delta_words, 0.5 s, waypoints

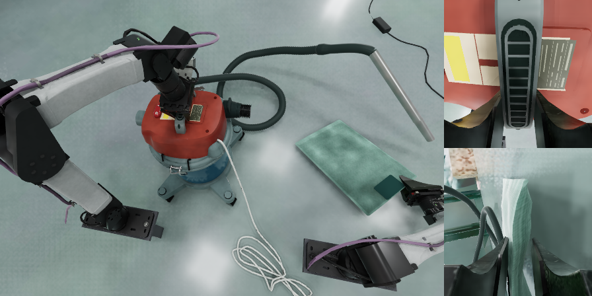R 617 935 284, -1 31 95, 6 95 -31, 24. L -165 561 383, 4 96 26, 98 0 -18, 28. Camera 1000, -8 90 44, 100 9 0

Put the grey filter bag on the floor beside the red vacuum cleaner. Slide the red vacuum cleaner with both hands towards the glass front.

R right 7 down 8 away 1 tipnear 1 cw 2 tipright 2 open 15 L left 2 up 5 away 10 tipaway 2 ccw 1 close 28
